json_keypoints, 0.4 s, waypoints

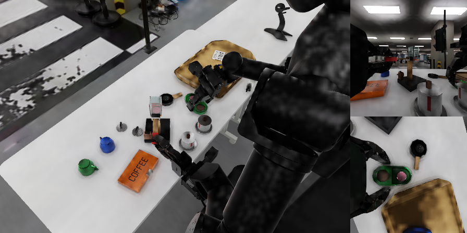R 402 -146 8, 25 -8 -96, -32 -95 0, 83. L 371 185 129, 99 -13 1, 1 -1 -100, 16. Camera 5 535 918, 38 -48 -79, -78 -62 0
{"right": {"points": [371.8, -135.8, 123.7, 418.4, -97.1, 8.1, 385.1, -194.2, 7.7]}, "left": {"points": [252.3, 200.4, 127.6, 371.5, 184.7, 111.1, 371.0, 185.0, 147.5]}}

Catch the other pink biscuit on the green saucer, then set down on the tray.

{"right": {"points": [372.3, -136.4, 122.4, 409.3, -120.9, 6.4, 392.8, -169.6, 6.0]}, "left": {"points": [252.0, 200.0, 127.6, 371.2, 184.4, 112.0, 370.8, 184.7, 146.0]}}
